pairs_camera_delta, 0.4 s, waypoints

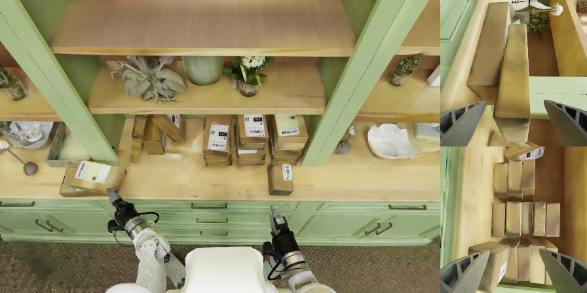R 194 240 995, -26 -72 64, -5 -65 -75, 57. L -420 188 1089, -66 -59 47, -5 -59 -81, 63. Camera 1085, -1 -54 -84

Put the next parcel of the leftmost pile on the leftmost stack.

R: rotation rx=+0.0 ry=-0.1 rz=+0.1 | L: position x=-12 y=-10 z=+8 rotation rx=+0.0 ry=+0.0 rz=+0.0 grip=+1
